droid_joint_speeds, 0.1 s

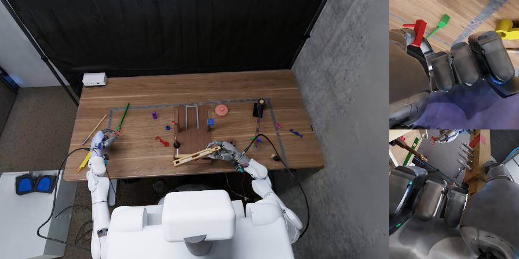R joints -66 -35 -20 -78 36 52 43, 370 -81 185, -28 96 2, -96 -28 1, 26, tips -60 -149 236, -58 -184 236, -27 -148 136, -6 -149 133, 15 -156 127. L joints 74 24 -21 -105 19 13 -16, 545 427 101, 51 -57 -64, 64 75 -16, 7, tips -48 164 224, -49 180 226, -23 156 128, -4 159 124, 14 165 116. Camera -113 17 1304, 48 -2 -87, -4 -100 0

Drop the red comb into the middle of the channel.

[0.00, 0.00, 0.00, 0.00, 0.00, 0.00, 0.00, 1.00, 0.000, 0.000, 0.000, 0.000, 0.000, 0.000, 0.000, 0.000, 0.000, 0.000, 0.000, 0.000, 0.000, 0.000, 0.000, -0.23, -0.32, 0.00, -0.45, -0.28, 0.78, -0.12, 1.00, 0.000, 0.000, 0.000, 0.000, 0.000, 0.000, 0.000, 0.000, 0.000, 0.000, 0.000, 0.000, 0.000, 0.000, 0.000]
